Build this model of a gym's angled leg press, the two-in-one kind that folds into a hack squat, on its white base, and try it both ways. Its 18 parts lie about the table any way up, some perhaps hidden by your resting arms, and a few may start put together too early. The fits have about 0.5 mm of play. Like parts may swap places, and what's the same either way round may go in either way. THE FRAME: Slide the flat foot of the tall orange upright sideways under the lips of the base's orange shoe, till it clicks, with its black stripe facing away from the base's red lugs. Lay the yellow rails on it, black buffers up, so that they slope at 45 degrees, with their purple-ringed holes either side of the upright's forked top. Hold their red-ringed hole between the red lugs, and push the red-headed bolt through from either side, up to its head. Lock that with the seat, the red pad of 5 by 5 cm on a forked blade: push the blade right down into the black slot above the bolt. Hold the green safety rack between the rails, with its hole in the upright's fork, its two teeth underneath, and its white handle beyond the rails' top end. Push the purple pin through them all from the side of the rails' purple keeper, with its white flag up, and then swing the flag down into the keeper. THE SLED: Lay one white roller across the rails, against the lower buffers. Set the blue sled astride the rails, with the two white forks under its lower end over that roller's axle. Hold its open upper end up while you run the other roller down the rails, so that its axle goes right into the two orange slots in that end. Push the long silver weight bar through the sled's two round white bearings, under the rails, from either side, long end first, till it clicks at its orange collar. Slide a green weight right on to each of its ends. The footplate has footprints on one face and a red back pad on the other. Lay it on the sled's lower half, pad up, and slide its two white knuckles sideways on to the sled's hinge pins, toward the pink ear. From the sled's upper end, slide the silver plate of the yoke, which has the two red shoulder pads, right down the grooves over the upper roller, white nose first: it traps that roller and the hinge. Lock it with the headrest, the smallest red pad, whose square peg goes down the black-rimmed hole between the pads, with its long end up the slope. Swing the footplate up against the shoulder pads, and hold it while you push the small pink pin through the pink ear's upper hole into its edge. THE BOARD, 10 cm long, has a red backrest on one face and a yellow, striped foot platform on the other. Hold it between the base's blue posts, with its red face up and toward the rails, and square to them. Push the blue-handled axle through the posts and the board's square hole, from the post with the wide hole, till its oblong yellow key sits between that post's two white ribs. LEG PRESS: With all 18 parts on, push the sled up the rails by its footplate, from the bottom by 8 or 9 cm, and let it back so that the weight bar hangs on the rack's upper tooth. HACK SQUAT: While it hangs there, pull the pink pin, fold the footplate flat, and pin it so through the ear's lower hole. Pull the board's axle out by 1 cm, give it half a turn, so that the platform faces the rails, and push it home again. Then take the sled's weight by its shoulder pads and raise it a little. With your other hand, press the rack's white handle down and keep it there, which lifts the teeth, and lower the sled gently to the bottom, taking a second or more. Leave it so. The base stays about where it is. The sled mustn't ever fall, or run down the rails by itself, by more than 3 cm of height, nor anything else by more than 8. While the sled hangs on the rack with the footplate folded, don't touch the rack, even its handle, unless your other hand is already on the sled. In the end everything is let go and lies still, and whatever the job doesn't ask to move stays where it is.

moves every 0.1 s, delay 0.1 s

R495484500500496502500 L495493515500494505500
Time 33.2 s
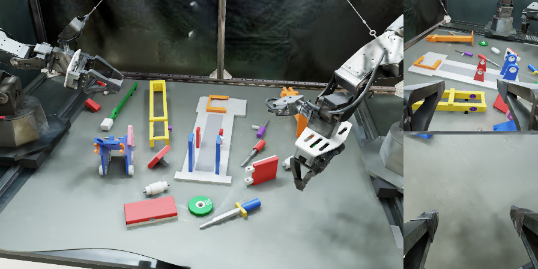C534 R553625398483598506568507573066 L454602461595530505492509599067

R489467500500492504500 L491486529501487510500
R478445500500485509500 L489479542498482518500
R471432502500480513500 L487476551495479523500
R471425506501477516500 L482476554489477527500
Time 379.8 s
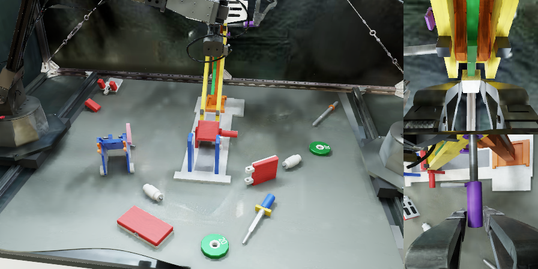C534 R535582502451582469511541591013 L514571516512524596599498488021

R493501500
R494501500
R493501500
R500500500
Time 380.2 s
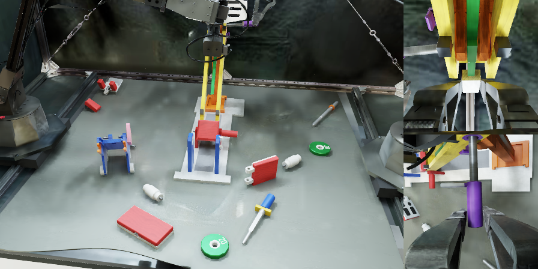C534 R535582502452582469511541591013 L514571516512524596599499488021

hold
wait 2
R500501499501501502500
R501503499501501504500
R501504499501502506500
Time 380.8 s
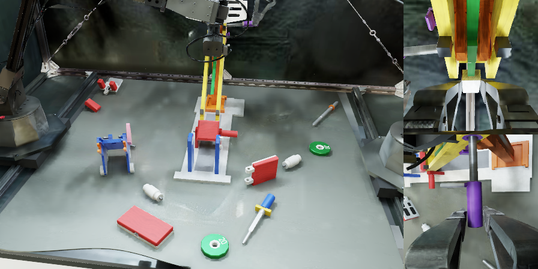C534 R535582502451582470511540591013 L514571516512524596599499488021

R502504499501502506500
R502503499501502504500
R502501499
R502501500
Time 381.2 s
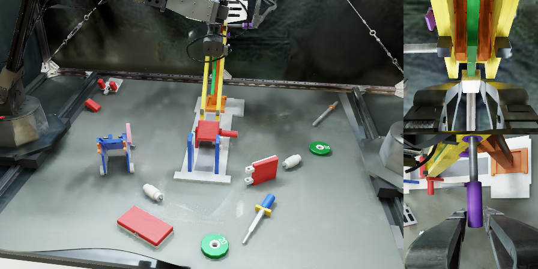C534 R535583502446579472510540591013 L514571516512524596599499488021

R502500499
R502501499
R503500500
R503500500
R503501500
R502501499
R502501499
R503500500
R503500500
R503500500
R503500499
R503500499
R503500499
R502501500
R502501500
R502501499
R502501499
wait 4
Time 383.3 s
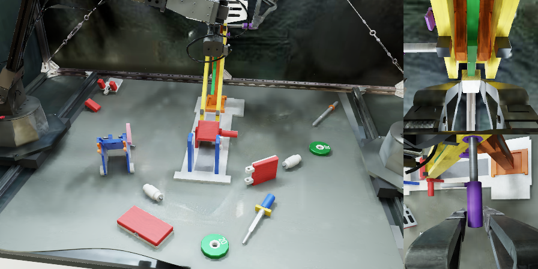C534 R535583501445579472510539591013 L514571516512524596599498488021

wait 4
R499500501
hold
hold
hold
R492500501
R491500501
R491500502
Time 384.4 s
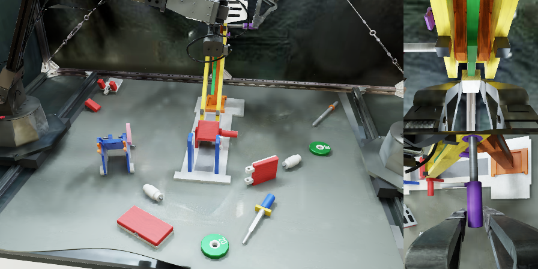C534 R535583502445579472510540591013 L514571516512524596599498488021

R492500501
R493500501
R493501500
R493500500
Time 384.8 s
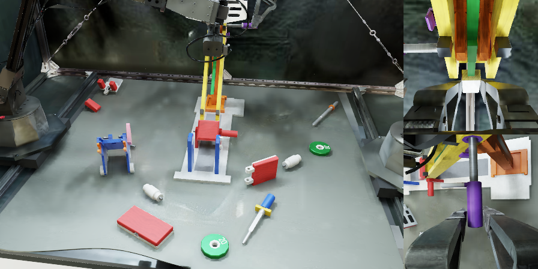C534 R534583502445579472510540591013 L514571516512524596599499488021

R493500500
R494501500
R494501500
R494500500
R494500500
R494500500
R494501500
R495500500
R496500501
R496500500
R496501500
R497501500
R497501500 L500501500
R497500500 L501502500
R497500500 L501502500
R498500500 L500502500
R498500500
L500502500
L500502500
R499500500 L500503500
L500502500
L500502500
R499500500 L500501500
R500500500 L500500500
L500499499
L500498499
L500498499
R500501500 L500498499
L500498499
L500498499
R501501499 L500498499
L500498499
L500498499
L500498499
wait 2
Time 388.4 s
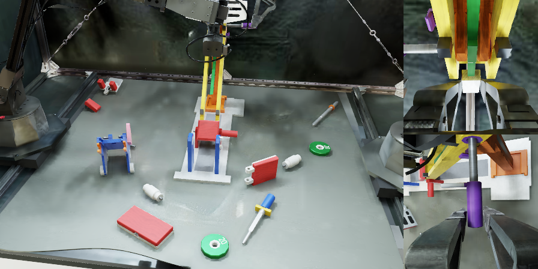C534 R534583502445579472510540591013 L514572516512524596599499488022

L500498499
hold
hold
hold
L500500499
hold
R500500501 L500501499
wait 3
R499500500
hold
hold
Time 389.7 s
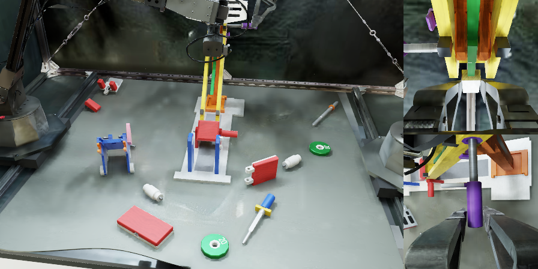C534 R534583502445579472510540591013 L514571515512524596599499488022

hold
hold
L500502500
L499502500
hold
R499500501
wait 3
R499500501
R498500501
hold
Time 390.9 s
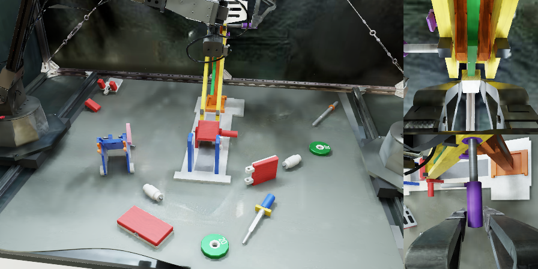C534 R534583502445579472510540591013 L514571515512523596599498488022

hold
L501500501500500501490
L501500502
L501499503
L501498504
L501498504
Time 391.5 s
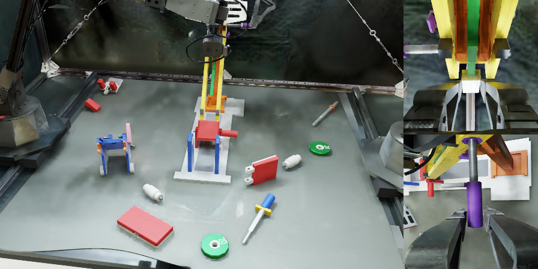C534 R534583502445579472510540591013 L514572515512523596599499488022

L501498504
L501498504
L501498504
L501499504
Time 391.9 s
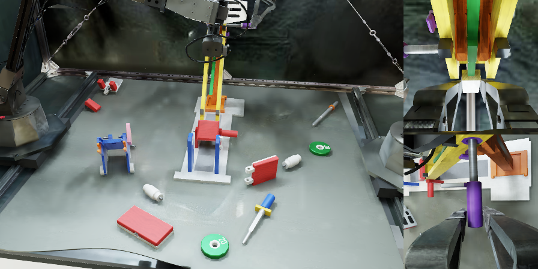C534 R534583502445579472510540591013 L514571515512524596599500488022

R500501499 L500500503
hold
hold
hold
hold
R501500499
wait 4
L500501499
L500501498
L500501498
L500501498
R502500499 L500501498
L500501498
L500501498
L500502498
L501502498
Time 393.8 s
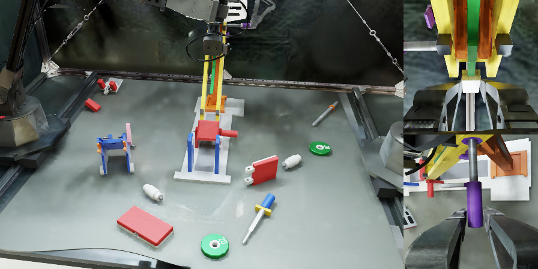C534 R534583502445579472510539591014 L514571516512524596599499488022

L501502499
L500502499
L501502499
R500499500 L500502499
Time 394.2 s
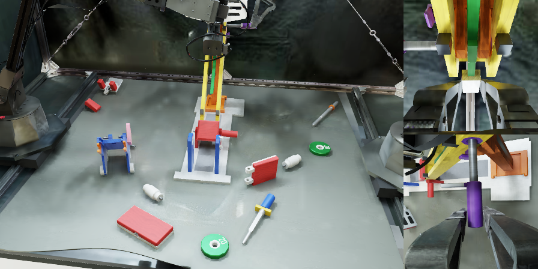C534 R534583502445579472510540591014 L514571516512523597599499488022

L500502499
L500502499
L500502499
L500502499
R499500500
L500502499
L500502499
L500502499
L500502500
L500502499
R499500501
L500502500
R499500501
hold
R496500501
R495500501
R493500501
R492500501
R500500500 L501503499
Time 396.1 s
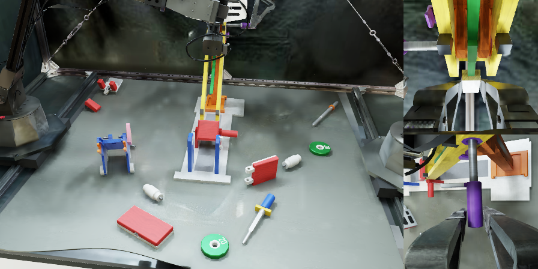C534 R533583502446579472510540591014 L513571516511523597599499489022

R500500500 L501501499
L501501499
L501501499
L501501499
R499499499 L501501499
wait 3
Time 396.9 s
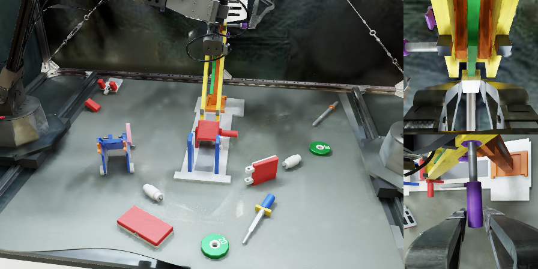C534 R533583502446579472510540591014 L514571516512524596599499488022

hold
hold
hold
hold
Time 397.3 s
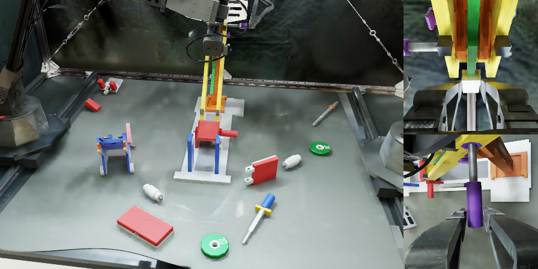C534 R533583502445579472510540591014 L514571516512524596599499488022

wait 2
R498499499
R497499499
R495499500
R494500500
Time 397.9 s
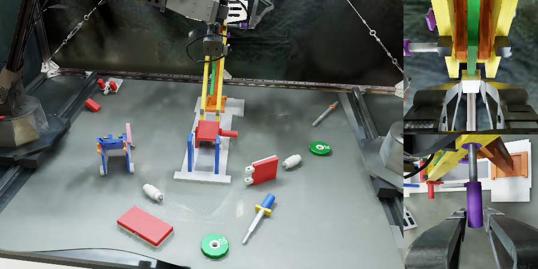C534 R533583502445579472511540591014 L514571515512524596599499488022

R492500501
R491500501
R490500501500499501500
R490501501
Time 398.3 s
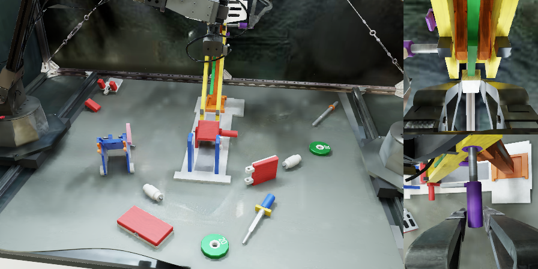C534 R532583502445579472511540591014 L514571516512524596599499488022

R489501501
R488501501
R488500501
R489501501499499501500
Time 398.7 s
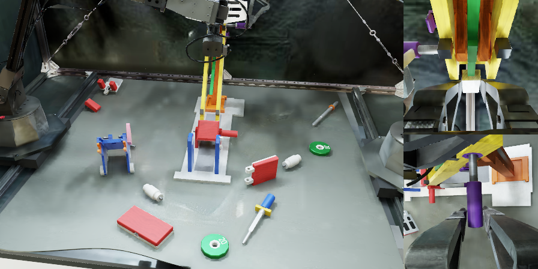C534 R530583502445579472511540591014 L514572516512524596599500488022

R489501501
R489500501
R490501501
R490501501500500501500
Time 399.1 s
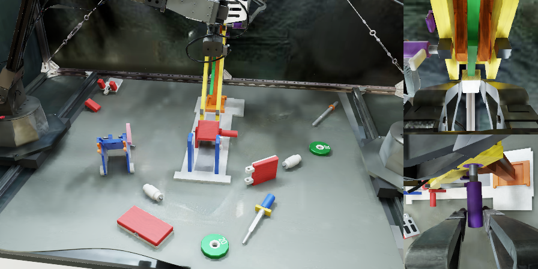C534 R528583502444578471511541591014 L514572516512524596599500488022

R490500501
R490501501
R490501501
R489500502
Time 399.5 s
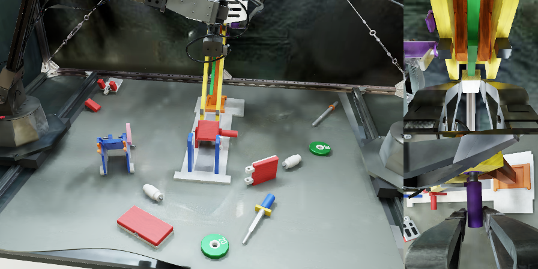C534 R526583502444578471511541590014 L514572516512524596599500488022

R491501501
R491501501
R491501501
R490501502
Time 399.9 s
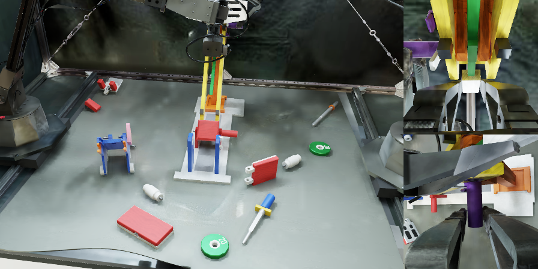C534 R525583503444578471511542590014 L514572516512524596599500488022

R489501501
R500500500500500500500
R500500500
hold
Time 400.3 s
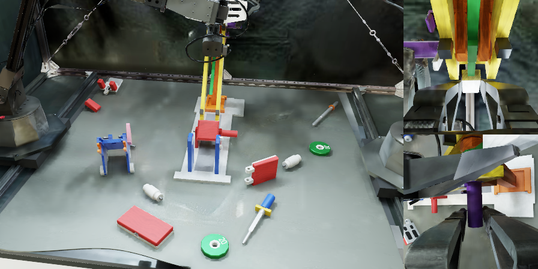C534 R524583503444578471512542590014 L513572516511524596599500488022

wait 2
R497499500
R495500501
R494500501
R492499501
R490500501
R488500501
R500500500500500500500
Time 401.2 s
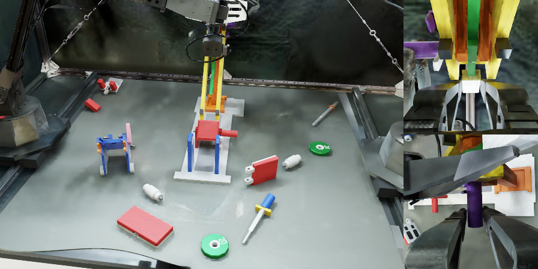C534 R524583503445578471512542590014 L513572516511524596599500488022

R500500500
R500500500
hold
hold
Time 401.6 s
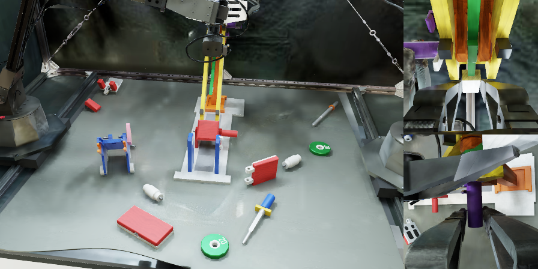C534 R524583503445578471513542590014 L514572516512524596599500488022

hold
L500500500501501500527
L500500500501501500527
L499501500500500500521
